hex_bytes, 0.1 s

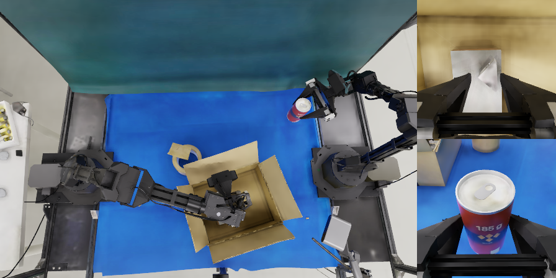R 322 872 353, -86 38 -34, -36 1 93, 51. L 53 950 49, -11 95 29, 95 2 30, 35. Camera 1006, 0 96 27, 100 0 0

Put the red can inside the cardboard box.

8A57F480081D79D818D6B80E7FC7BC800800800725
